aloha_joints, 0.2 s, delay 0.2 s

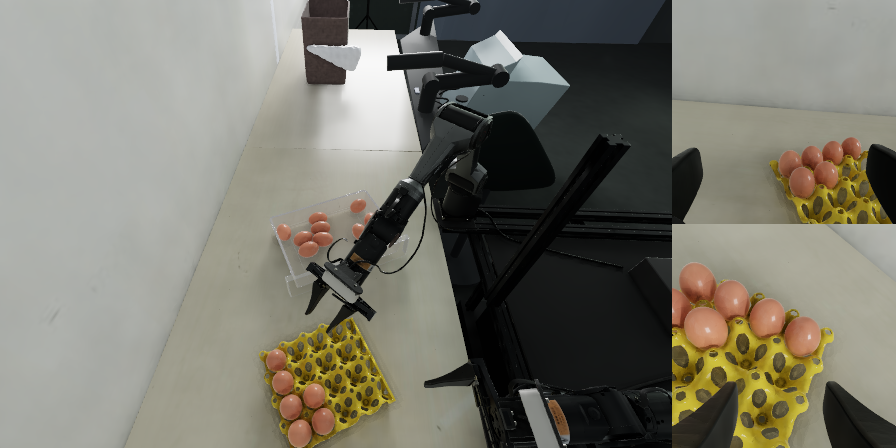R joints 50 117 -78 -26 2 17, 372 117 133, 53 57 -62, 79 -60 13, 49. L joints 6 1 1 -2 10 -3, 185 309 224, 99 8 -12, 9 -99 5, 98. Camera 330 399 736, 3 -66 -75, -100 -5 0
[0.106, 0.020, 0.011, -0.027, 0.172, -0.044, 1.00, 0.872, 2.049, -1.355, -0.448, 0.040, 0.301, 0.49]

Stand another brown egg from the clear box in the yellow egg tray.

[0.106, 0.020, 0.011, -0.027, 0.172, -0.044, 1.00, 0.793, 1.992, -1.349, -0.378, 0.284, 0.247, 0.49]
